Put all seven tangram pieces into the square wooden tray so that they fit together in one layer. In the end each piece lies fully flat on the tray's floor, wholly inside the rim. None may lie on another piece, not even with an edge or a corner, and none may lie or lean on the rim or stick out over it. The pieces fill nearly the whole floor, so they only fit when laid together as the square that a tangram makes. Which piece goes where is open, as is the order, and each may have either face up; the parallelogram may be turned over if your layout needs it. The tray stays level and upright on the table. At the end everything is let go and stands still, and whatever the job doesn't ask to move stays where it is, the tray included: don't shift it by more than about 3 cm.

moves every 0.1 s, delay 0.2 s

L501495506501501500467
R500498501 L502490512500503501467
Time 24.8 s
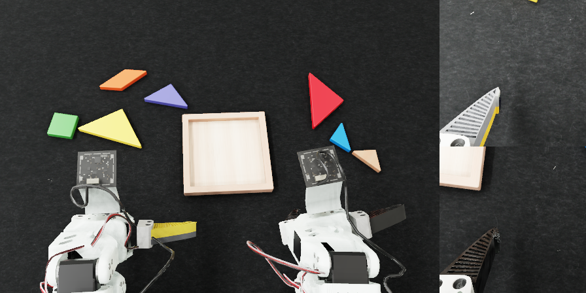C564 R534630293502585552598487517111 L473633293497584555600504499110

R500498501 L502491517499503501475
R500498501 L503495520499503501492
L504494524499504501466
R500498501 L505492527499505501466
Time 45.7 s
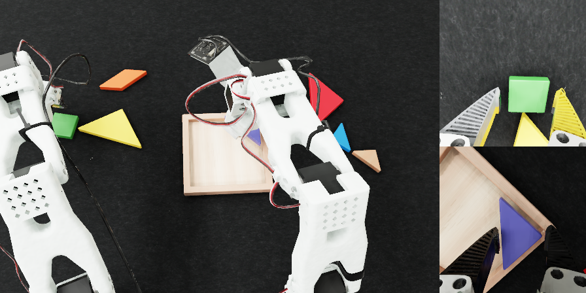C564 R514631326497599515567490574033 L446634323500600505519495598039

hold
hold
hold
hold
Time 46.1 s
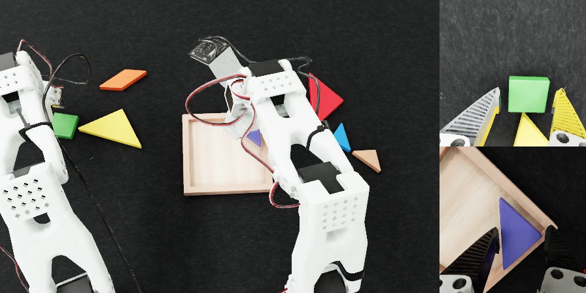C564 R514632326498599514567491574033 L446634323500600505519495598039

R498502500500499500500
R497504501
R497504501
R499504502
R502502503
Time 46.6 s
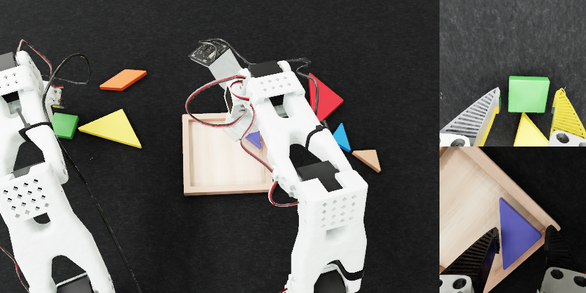C564 R514633325498599513567492574033 L446634323500600505519495598039

R504500505503499500500
R504500506503499500500
R505501505
R503500503
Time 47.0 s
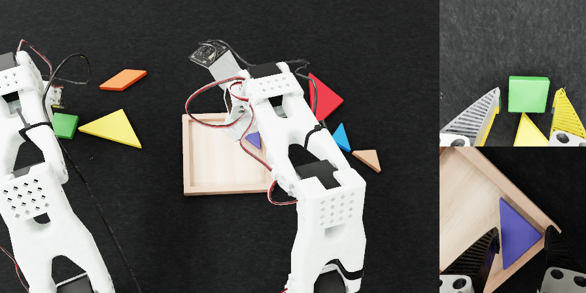C564 R514634326498599513567491574033 L446634323500600505519495598039

R501500501
hold
hold
hold
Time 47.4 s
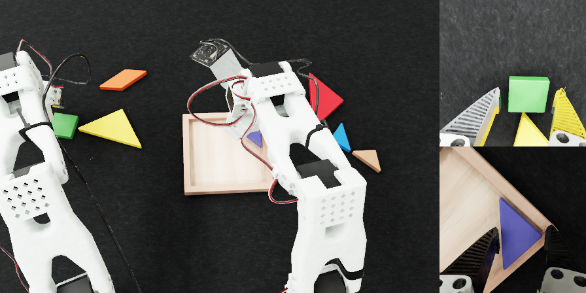C564 R514634326498599514567491574033 L446634323500600505519495598039

hold
hold
hold
hold
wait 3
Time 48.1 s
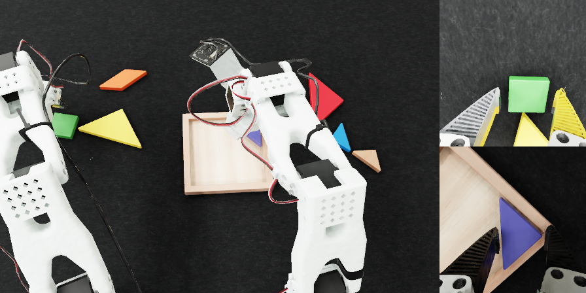C564 R514633327498599515567490574033 L446634323500600505519495598039

R500500500500500500514
R499500500500500500508 L500499500500501500500
R497497498500499500505
R496493497
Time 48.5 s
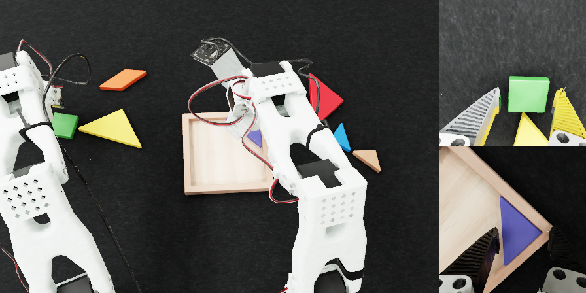C564 R514633327498599515567490574039 L446634323500600505519495598039

R496488497501498500500
R497484497502499500500
R508488498499511501500
R518495499496523502500
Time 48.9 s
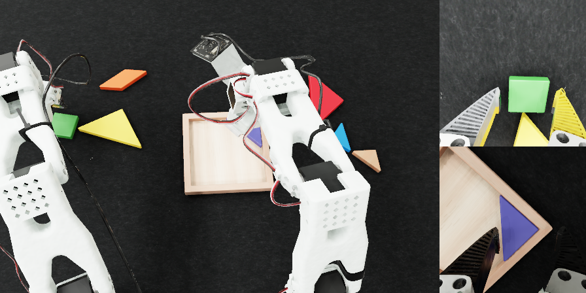C564 R514630327497598518567489574042 L446634323500600505519495598039

R529497500495536503500
R535497499494544504500
R537498496494547504500
R536498494494546504500
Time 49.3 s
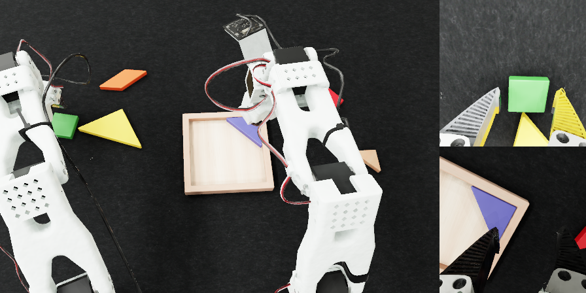C564 R523627327499599515589494545042 L446634323500600505519495598039

R535500492494547504500
R533502491494547504500
R532504489493546504500
R531505488494546503500
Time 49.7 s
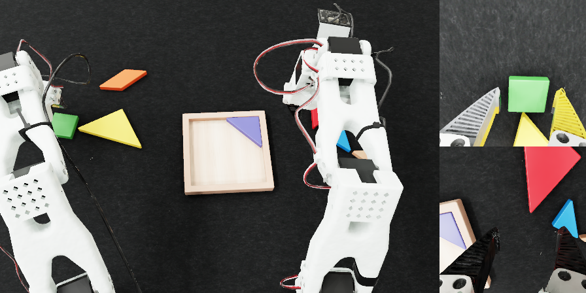C564 R539627325501600507598500478042 L446634323500600505519495598039

R531508486494547503500
R530509484494547503500
R526506484495544502500
R523502484496541502500
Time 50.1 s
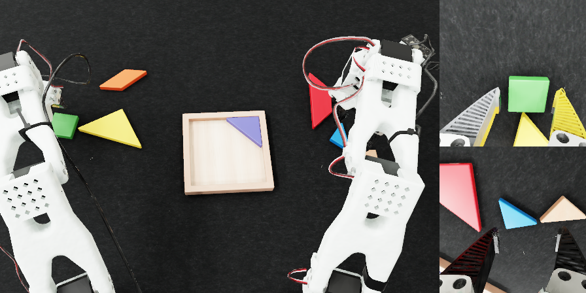C564 R552629320500600500562500422042 L446634323500600505519495598039

R518506488497532501500
R514512492498524501500
R506509496498512501500
R500503498498502501500
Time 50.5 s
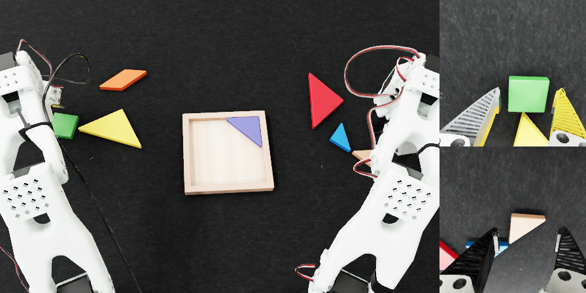C564 R561631314497600496514497401042 L446634323500600505519495598039

R498501499
R498501499
R498500500
hold
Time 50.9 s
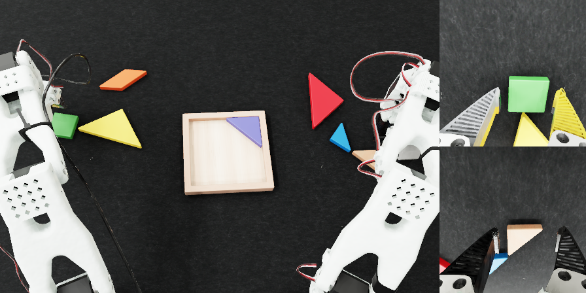C564 R562633313496600496508496400042 L446634323500600505519495598039

R498500499
R498500499
R498500499
R498500499
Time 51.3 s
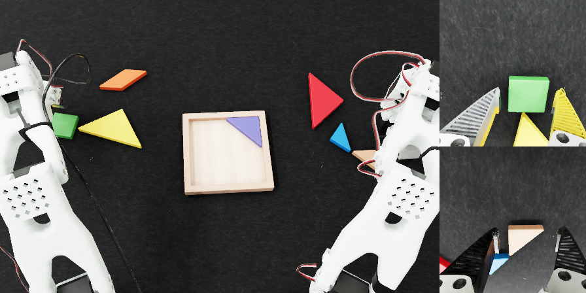C564 R563633313497600496508497400042 L446634323500600505519495598039

R497501499
R498500499
R498500499
R498500499
R498500499
R496500498 L502502501500499500507
R494501497 L503504502500499500507
R497501498 L504508502499500500505
R501499502 L504511503
L502508501
R498500499 L500502500
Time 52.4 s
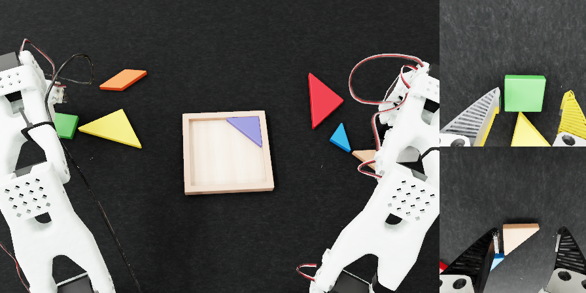C564 R562633313497600497508497400042 L447636324500600505519495598045

R498500499
R498500499
R498500499
R498500499
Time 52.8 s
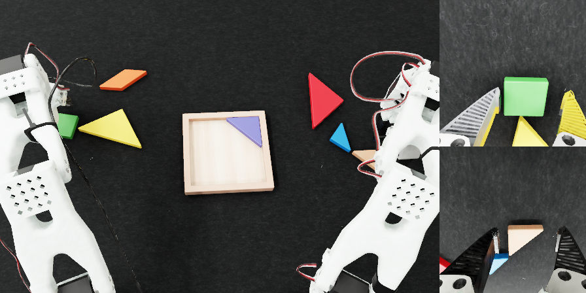C564 R563633313497600496508497400042 L447637324500600505520496598045

R498500499
R498501499
R498501499
R498500499
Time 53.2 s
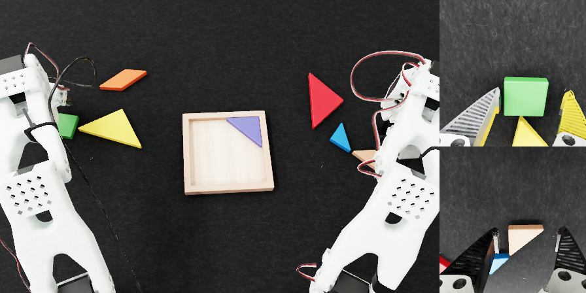C564 R563633313497600496508497400042 L447637324500600505520496598045

R498500499
R498500499
R498500499
R498500499
R498500499
R498500499
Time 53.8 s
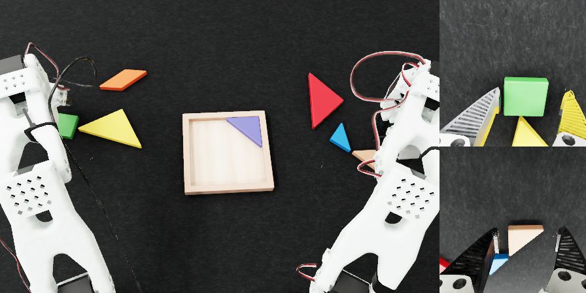C564 R562633313496600496508496400042 L447637324500600505519496598045

hold
hold
R497500499 L499501499
R496500499 L497502498499499500500
R499500500 L499501499
